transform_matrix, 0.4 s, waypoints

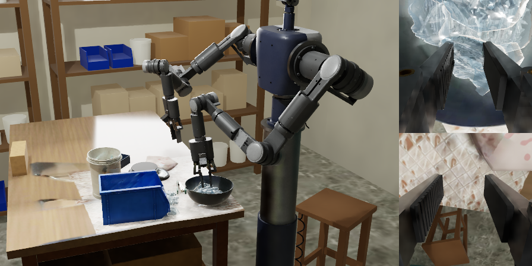R 403 -229 154, -15 -1 -99, 18 -98 -2, 38. L 365 60 55, -13 6 -99, 94 -32 -14, 26. Camera 973 1687 908, -31 -89 -34, -94 33 0
right matrix: 0.972 0.185 -0.146 0.403 0.185 -0.983 -0.011 -0.229 -0.145 -0.017 -0.989 0.154; gripper: 0.038
left matrix: 0.324 0.938 -0.126 0.365 0.946 -0.319 0.057 0.060 0.013 -0.138 -0.990 0.055; gripper: 0.026

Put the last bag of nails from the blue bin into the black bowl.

right matrix: 0.972 0.184 -0.145 0.403 0.185 -0.983 -0.011 -0.229 -0.145 -0.016 -0.989 0.154; gripper: 0.040
left matrix: 0.323 0.937 -0.128 0.364 0.946 -0.319 0.057 0.059 0.013 -0.140 -0.990 0.052; gripper: 0.040
